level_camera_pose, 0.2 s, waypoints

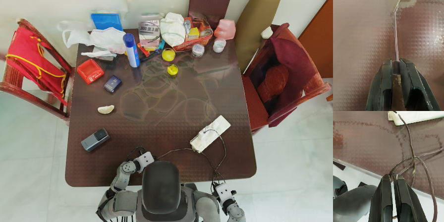R 210 1065 36, -35 61 71, 90 0 44, 3. L -57 1082 151, 73 59 35, 43 0 -90, 9. Camera 1132, 0 94 34, 100 0 0
R553766259465561571590500544003 L486771288573559535543500410009

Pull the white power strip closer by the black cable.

R549776279463558573590501544000 L472770293565563542555500416000
